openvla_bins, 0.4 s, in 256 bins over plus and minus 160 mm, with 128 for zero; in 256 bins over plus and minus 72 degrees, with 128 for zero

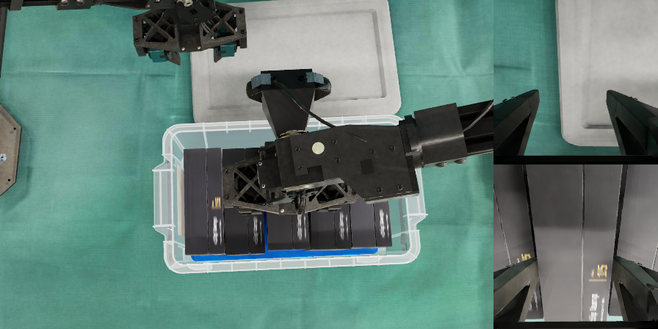R 52 38 663, 2 18 98, 100 -4 -1, 52. L -76 -164 775, 0 19 98, 100 -8 1, 49. Camera 790, -1 -18 -98

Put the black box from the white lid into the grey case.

128 128 127 128 128 129 255 128 128 128 128 128 128 197
